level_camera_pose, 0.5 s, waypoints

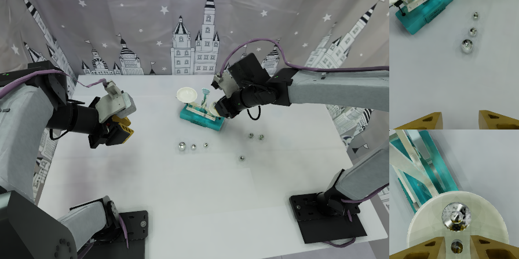R 122 527 414, -38 84 39, 72 0 70, 16. L -144 443 268, 64 72 28, 41 -1 -91, 25. Camera 626, 5 85 52, 100 -6 0
R531632353462584539572500570016 L464611317564572528541499409025

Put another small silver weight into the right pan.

R536622351460585534565500576016 L464611317564571528542498409025
